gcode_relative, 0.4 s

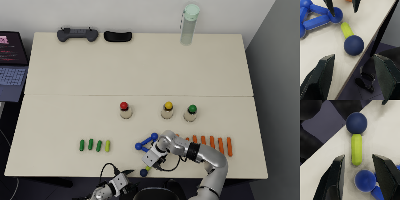R 202 -5 53, -36 35 -86, 70 72 0, 34. L 145 69 40, 43 -80 -43, -88 -47 1, 49. Camera 39 2 1020, 42 -1 -91, -4 -100 -1

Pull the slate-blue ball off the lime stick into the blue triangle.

T1 G91 G1 X0.0 Y0.0 Z0.0 A0.0 B0.0 C0.0 S34.3
T2 G91 G1 X-0.3 Y0.5 Z-0.6 A0.0 B0.0 C0.0 S49.5
